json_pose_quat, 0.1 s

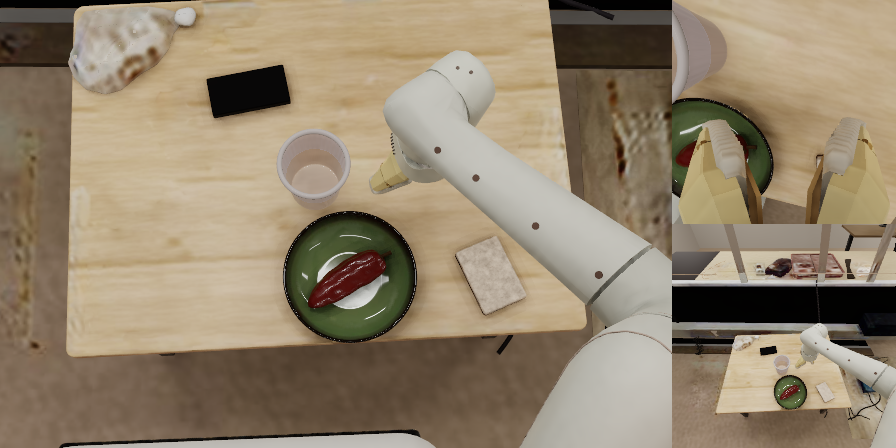R 544 -155 130, -2 7 -100, 27 -96 -7, 91. Camera 162 -34 1355, 25 -1 -97, -4 -100 0
{"arm": {"position": [0.544, -0.155, 0.130], "rotation": [0.034, -0.990, -0.136, 0.006], "gripper": 0.091}}

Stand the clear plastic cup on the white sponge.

{"arm": {"position": [0.584, -0.077, 0.170], "rotation": [0.056, -0.990, -0.131, 0.007], "gripper": 0.092}}
